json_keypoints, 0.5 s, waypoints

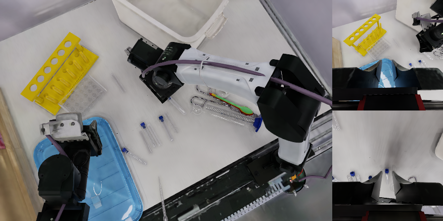R 341 -97 24, 18 5 -98, 27 -96 0, 31. L 333 141 142, 85 -37 -38, -40 -92 0, 34. Camera 156 9 757, 18 -10 -98, -47 -88 1
{"right": {"points": [319.0, -102.6, 142.2, 333.6, -71.9, 24.3, 347.4, -121.1, 24.3]}, "left": {"points": [230.9, 185.3, 187.3, 321.8, 116.1, 141.7, 343.4, 165.6, 141.7]}}

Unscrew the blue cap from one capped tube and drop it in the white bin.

{"right": {"points": [322.0, -100.7, 129.3, 333.6, -71.9, 10.7, 347.3, -120.3, 10.9]}, "left": {"points": [230.5, 185.3, 187.0, 321.5, 115.8, 141.8, 343.2, 165.7, 141.7]}}
